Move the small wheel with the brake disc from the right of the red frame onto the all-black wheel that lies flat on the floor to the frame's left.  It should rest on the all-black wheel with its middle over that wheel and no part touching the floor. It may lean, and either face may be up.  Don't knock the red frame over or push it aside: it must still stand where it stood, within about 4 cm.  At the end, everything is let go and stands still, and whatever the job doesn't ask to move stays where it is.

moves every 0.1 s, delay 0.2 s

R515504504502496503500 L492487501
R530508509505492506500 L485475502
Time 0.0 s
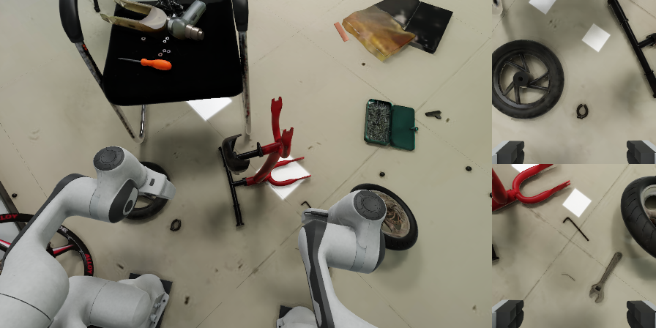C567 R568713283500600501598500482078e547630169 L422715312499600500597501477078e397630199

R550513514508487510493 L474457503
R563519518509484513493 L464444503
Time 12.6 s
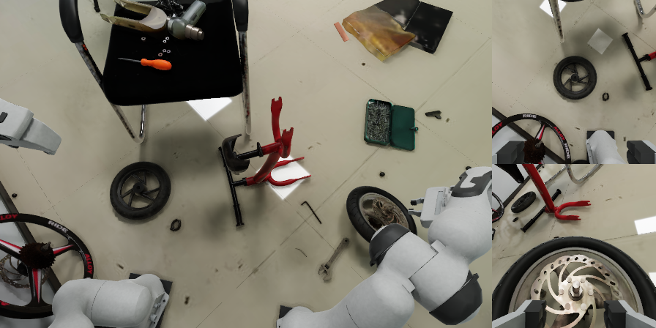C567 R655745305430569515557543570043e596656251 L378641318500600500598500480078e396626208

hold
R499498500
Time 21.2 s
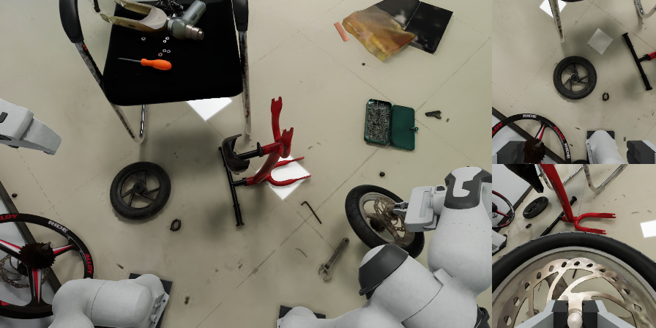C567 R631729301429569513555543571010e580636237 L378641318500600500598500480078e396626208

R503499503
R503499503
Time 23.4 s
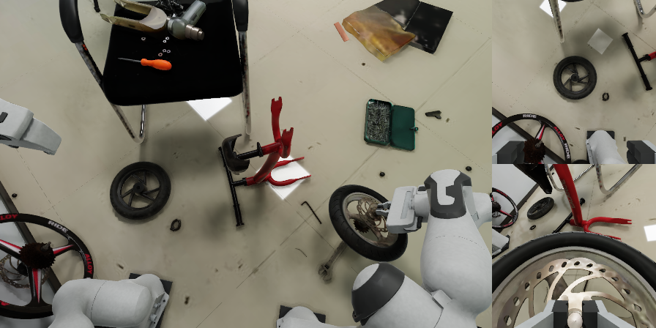C567 R613728299428569513553541574010e572629227 L378641318500600500598500480078e396626208

R452491482
R450490481
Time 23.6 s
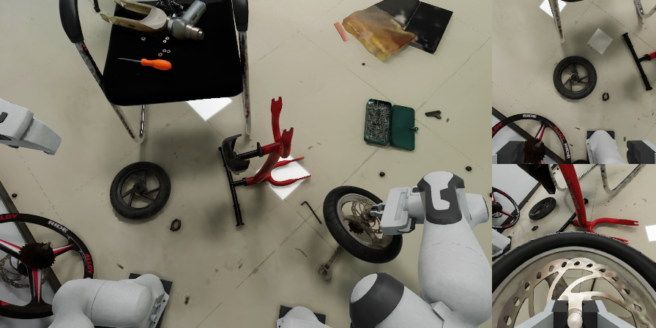C567 R607727298428569513553542574010e570627222 L378641318500600500598500480078e396626208

R446490481498501499490
R454491483
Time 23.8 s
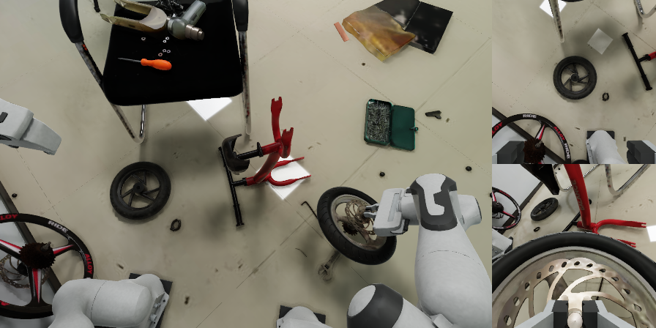C567 R602726297428569513553542574010e568626218 L378641318500600500598500480078e396626208

R452490483
R451491482
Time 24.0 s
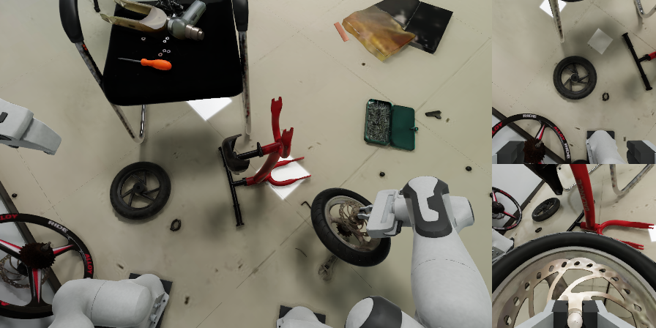C567 R595725295428568512553542574010e566625214 L378641318500600500598500480078e396626208

R447491482
R455492484
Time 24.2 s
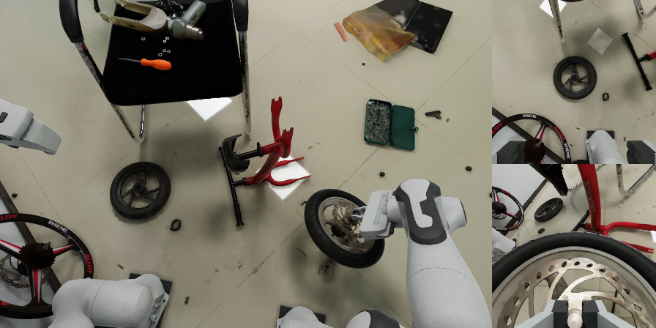C567 R590725294428568512552542574010e564624209 L378641318500600500598500480078e396626208

R453491484
R452491485
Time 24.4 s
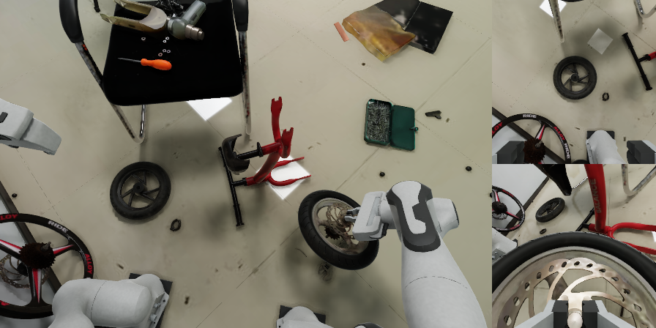C567 R585724293428569512552542574010e563623206 L378641318500600500598500480078e396626208

R447491485
R455492488
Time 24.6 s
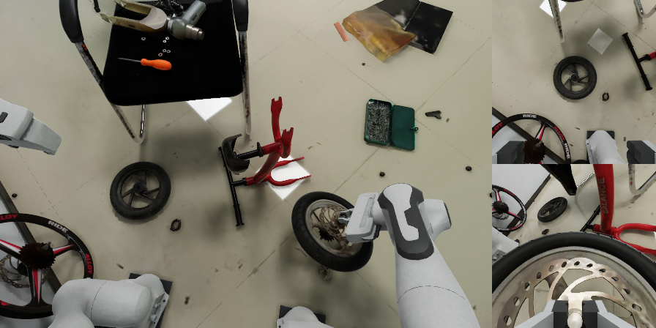C567 R580724292428569511552542574010e561623202 L378641318500600500598500480078e396626208

R452492489500503501490
R450492490501504502490
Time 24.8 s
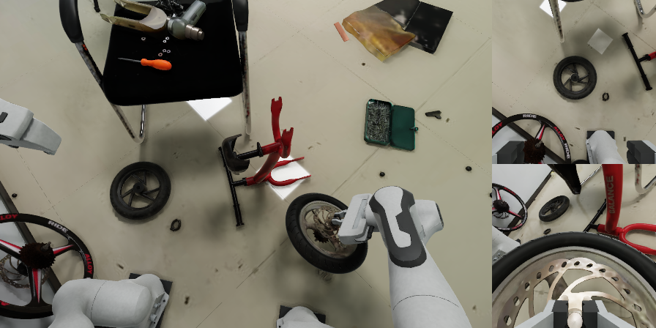C567 R572723290429570509552542574010e559623197 L378641318500600500598500480078e396626208

R446492491501505502490
R455493492501505501490
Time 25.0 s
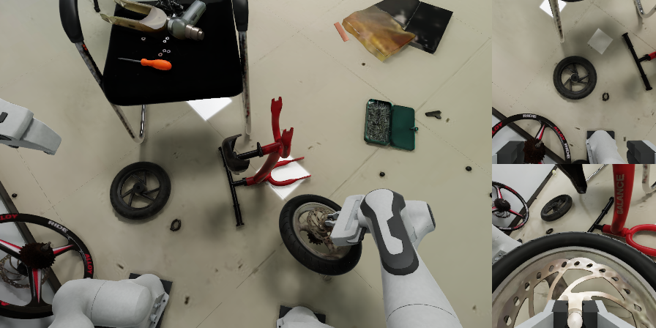C567 R567722289429570509552542575010e558623193 L378641318500600500598500480078e396626208

R453492491500505501490
R452492491500506501490
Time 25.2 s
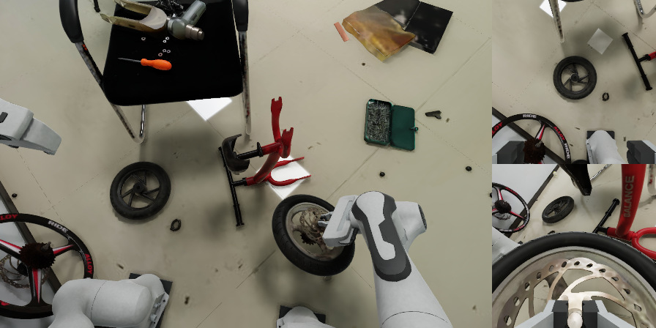C567 R560722289429570510552542574010e556624190 L378641318500600500598500480078e396626208

R447492492500506502490
R456493493501506502490
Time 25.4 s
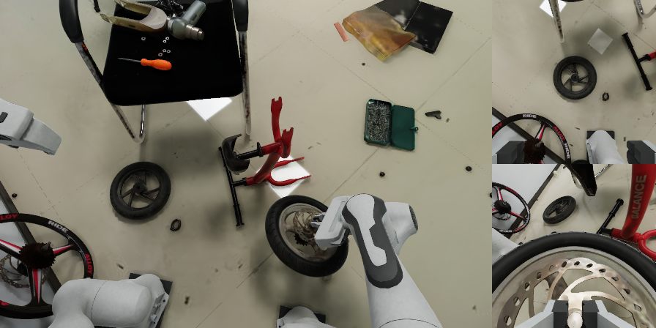C567 R555722289429570510553542574010e555624186 L378641318500600500598500480078e396626208

R455494493501506502490
R454494494501506501490
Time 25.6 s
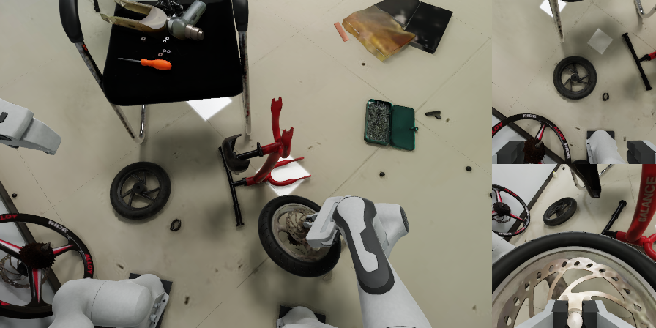C567 R548721288429570511553542574010e554625184 L378641318500600500598500480078e396626208

R449494494500507501490
R458494494500506501490
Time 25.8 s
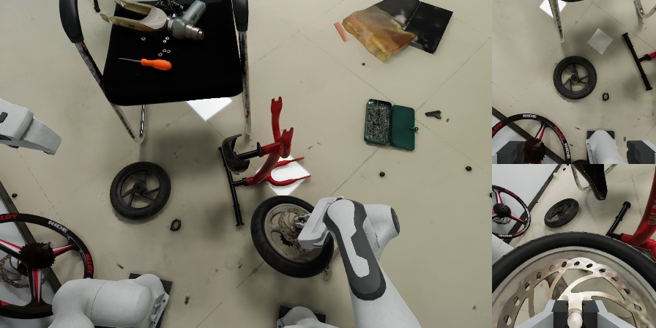C567 R542721288429570512554542573010e554625181 L378641318500600500598500480078e396626208

R457494495500506502490
R456494496500507502490
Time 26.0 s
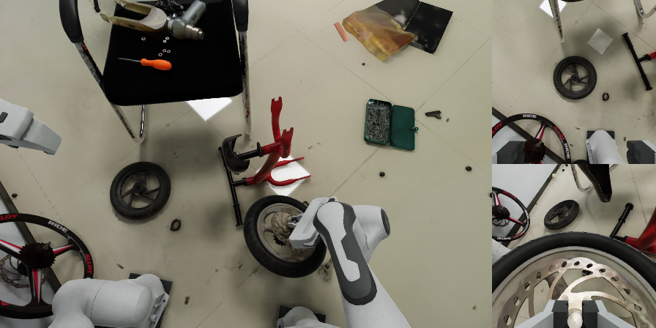C567 R535721288430570512555542572010e554626179 L378641318500600500598500480078e396626208

R452494498501508502490
R461495497500507501490
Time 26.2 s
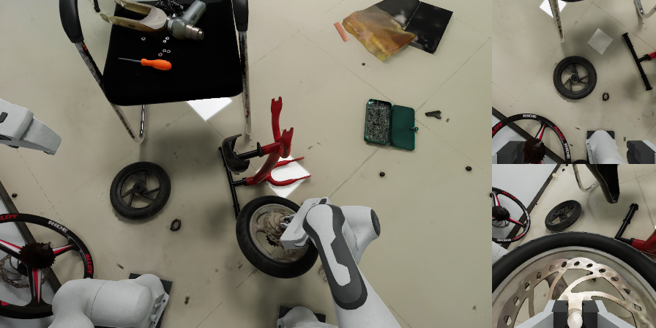C567 R530721288430570514556542572010e554626178 L378641318500600500598500480078e396626208

R460495497500506501490
R459495499500507501490
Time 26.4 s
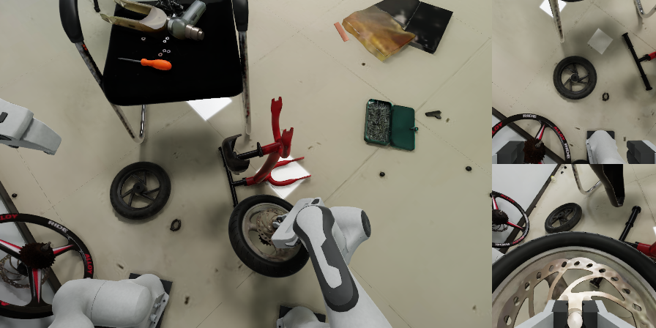C567 R525721288430570515557542571010e554626178 L378641318500600500598500480078e396626208

R455495501501507502490
R463496500500506502490
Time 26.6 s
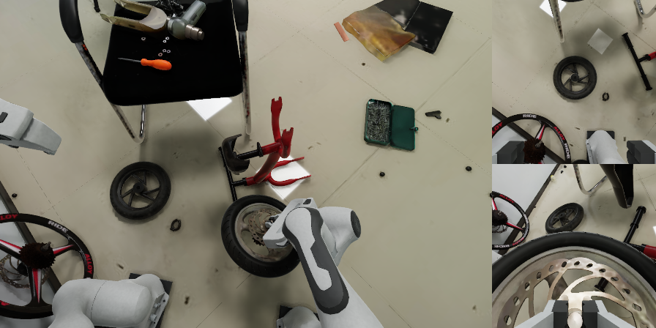C567 R518721289430570516558542570010e554626178 L378641318500600500598500480078e396626208

R462497502499506501490e498499504
R461499506499507501490e496497511
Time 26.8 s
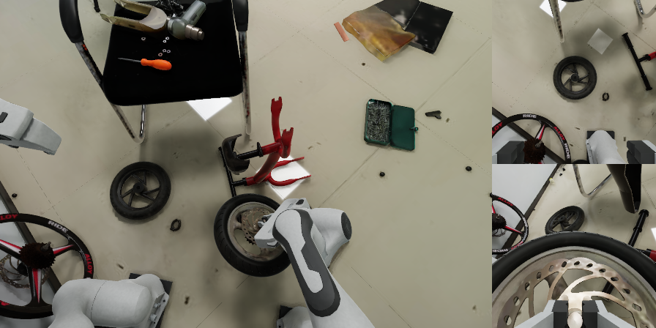C567 R511721289430569517558541570010e554626178 L378641318500600500598500480078e396626208

R456499511499507501490
R463499512499506501490
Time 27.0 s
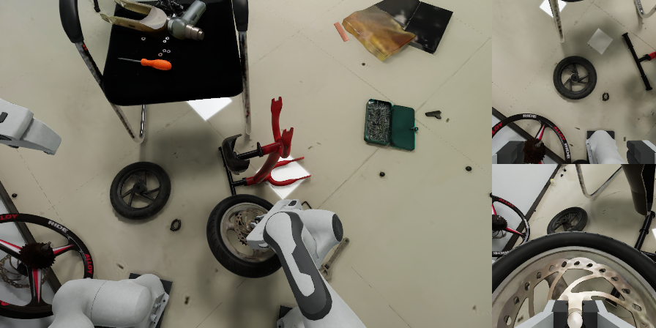C567 R506721288430569518559541569010e553626178 L378641318500600500598500480078e396626208

R460499515498506501490
R458500518498506501490
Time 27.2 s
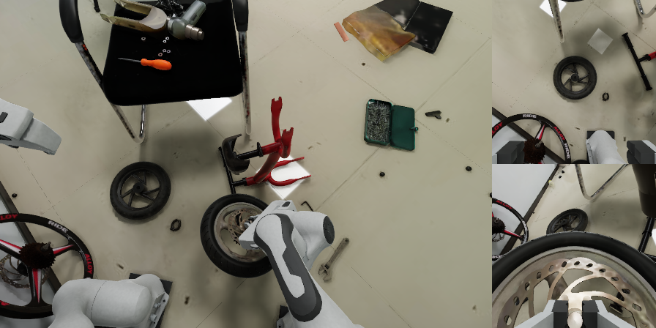C567 R500721288431570519560541569010e552626179 L378641318500600500598500480078e396626208

R454500520499507501490
R462500517499506501490
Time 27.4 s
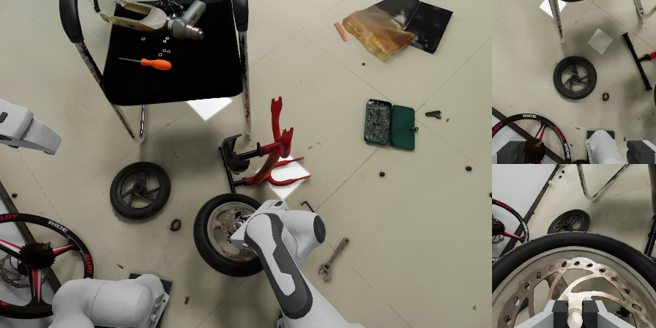C567 R495721290431570520561541568010e551625182 L378641318500600500598500480078e396626208

R460500518499506501490
R459500519498506501490
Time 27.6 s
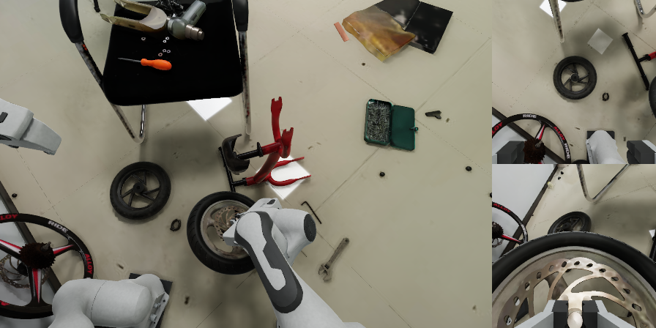C567 R488721291431569521562541567010e550624186 L378641318500600500598500480078e396626208

R455500521499507501490
R463499518499506501490
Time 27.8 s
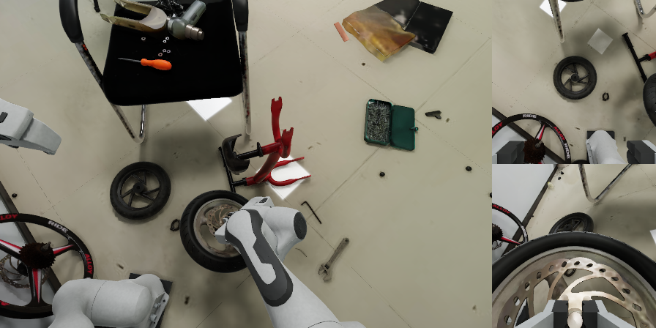C567 R483721293431569521562541567010e548624191 L378641318500600500598500480078e396626208

R460500519499506501490
R459501520499506501490
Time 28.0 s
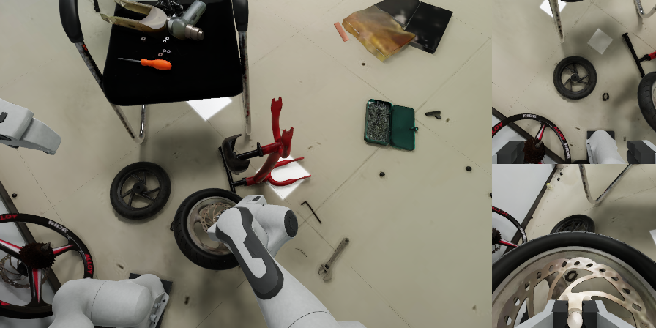C567 R479721294431569521562541566010e547623194 L378641318500600500598500480078e396626208

R455501523499507501490
R463500519499506501490
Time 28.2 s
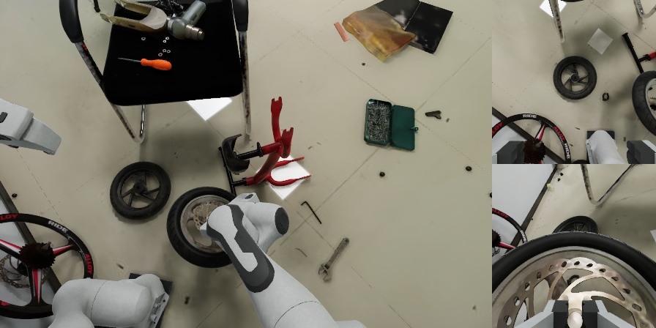C567 R472722297431569522563542566010e545623200 L378641318500600500598500480078e396626208

R461501520499506501490
R460501521500506500490
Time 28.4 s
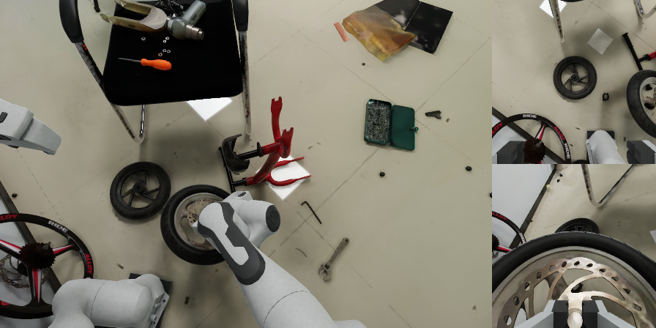C567 R467722298431569522563542565010e544623203 L378641318500600500598500480078e396626208

R456501523500507500490
R464500519500506500490
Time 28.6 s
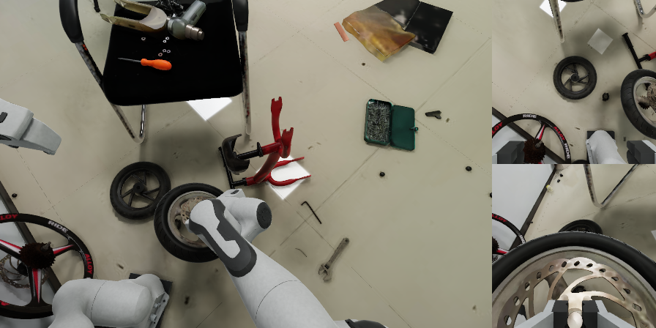C567 R461723301431569522563542565010e541624209 L378641318500600500598500480078e396626208

R461501520500506500490
R460501521500506500490
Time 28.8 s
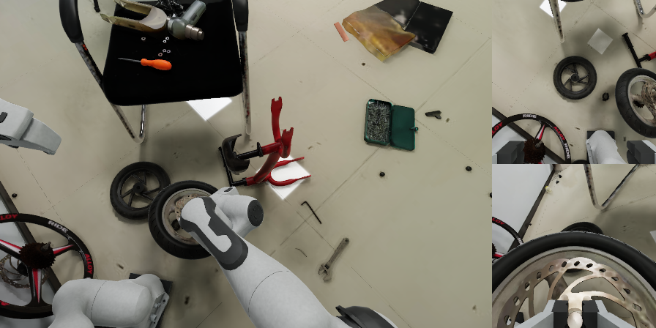C567 R455723303431569523564542564010e539625214 L378641318500600500598500480078e396626208

R456501522500506500490
R464501519500505499490
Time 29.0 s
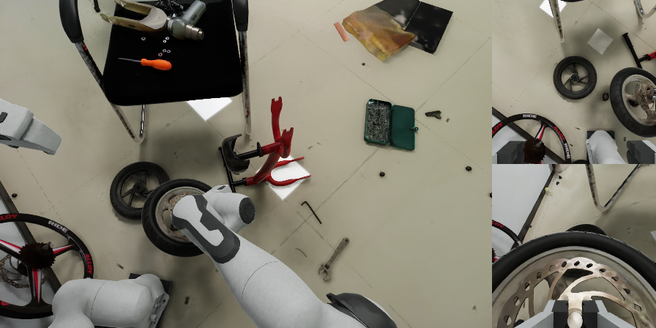C567 R450723305431569524565543563010e537626219 L378641318500600500598500480078e396626208

R461501519500505499490
R460501520501505499490
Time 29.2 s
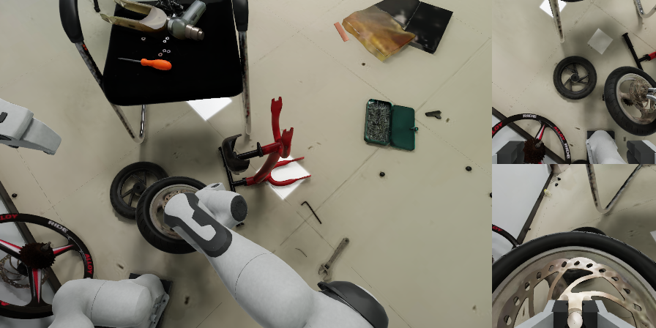C567 R444723307431568524565544562010e535628223 L378641318500600500598500480078e396626208

R455501522501505499490
R463500518501505499490
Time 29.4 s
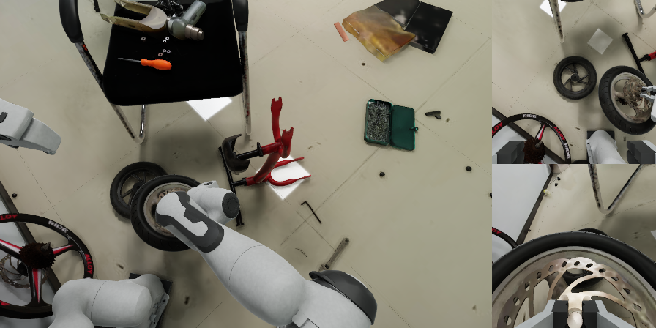C567 R440724309432569524566544561010e533629226 L378641318500600500598500480078e396626208

R460501519501505499490
R459501520502505499490
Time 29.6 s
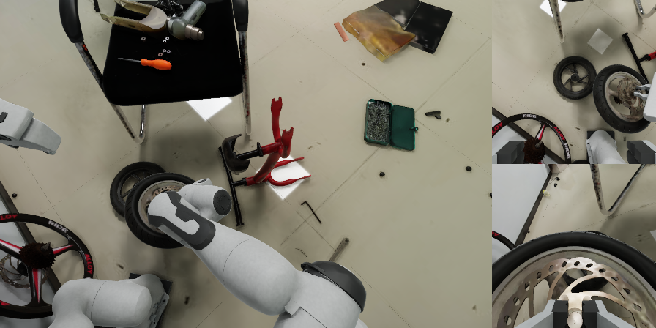C567 R435724311432569524566544561010e530631230 L378641318500600500598500480078e396626208

R455501522502505499490
R463500519503505500490
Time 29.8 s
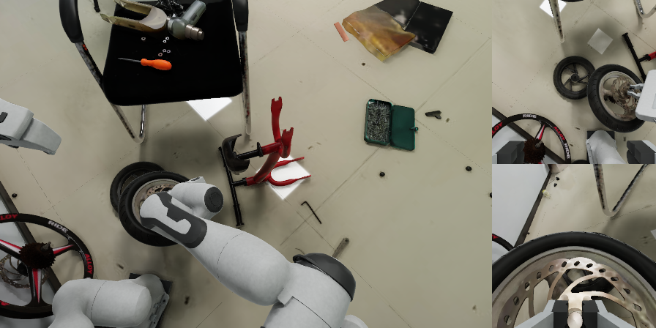C567 R428725314432570524567544560010e527634234 L378641318500600500598500480078e396626208

R460500519503505500490
R458500520503505500490
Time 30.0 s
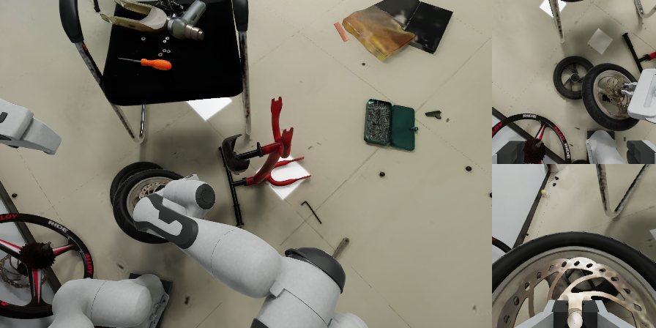C567 R424725315433570525567544560010e525636236 L378641318500600500598500480078e396626208

R454499522503505500490
R461498518503505500490
